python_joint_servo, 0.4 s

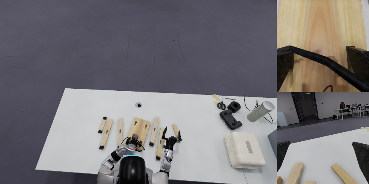R joints 9 -2 -17 -28 15 14 -4, 322 -260 167, 96 -27 11, -25 -96 -15, 85. L joints -27 11 -39 -15 -79 58 73, 290 -8 37, 63 -19 -75, -29 -96 0, 72. Camera -97 -5 1207, 57 -1 -82, 2 -100 3
right.servo_j([0.155, -0.031, -0.293, -0.496, 0.269, 0.253, -0.072])
right.gripper.move(0.085)
left.servo_j([-0.469, 0.187, -0.674, -0.254, -1.374, 1.009, 1.276])
left.gripper.move(0.072)

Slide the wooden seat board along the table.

right.servo_j([0.140, -0.038, -0.274, -0.532, 0.266, 0.354, -0.108])
left.servo_j([-0.521, 0.012, -0.620, 0.007, -1.257, 0.817, 1.396])
left.gripper.move(0.031)
